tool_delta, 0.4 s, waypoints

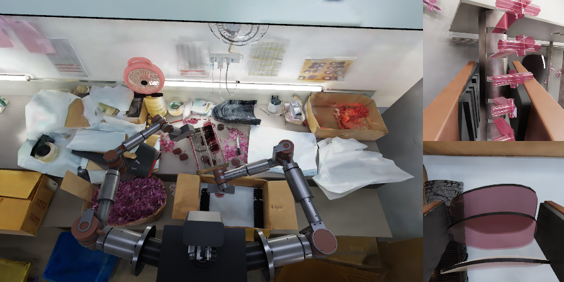R 74 1256 415, 0 97 26, 100 2 -6, 56. L -121 1223 776, 36 85 38, 85 -47 24, 17. Camera 1430, 2 86 51, 100 -2 0

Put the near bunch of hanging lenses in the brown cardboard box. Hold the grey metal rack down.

R471514573496494502497 L501500500501500499497
